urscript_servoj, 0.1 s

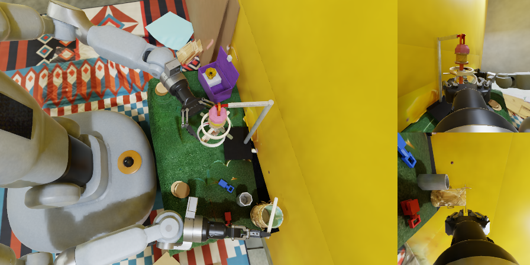R joints -69 73 20 87 -69 -22 12, 607 -338 121, 96 -27 1, -1 -1 100, 16. L joints 45 -48 11 -92 -44 -1 35, 508 -16 182, 39 -91 -11, -91 -40 5, 89. Camera 422 -247 848, 7 34 -94, 98 -19 0
servoj([-1.2088, 1.2685, 0.3546, 1.5122, -1.2003, -0.3925, 0.2178]) # right
rq_move(215) # right
servoj([0.7805, -0.8464, 0.1994, -1.6143, -0.7629, -0.0121, 0.6069]) # left
rq_move(31) # left

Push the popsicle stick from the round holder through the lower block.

servoj([-1.2093, 1.2645, 0.3559, 1.5107, -1.2018, -0.3913, 0.2191]) # right
rq_move(239) # right
rq_move(58) # left
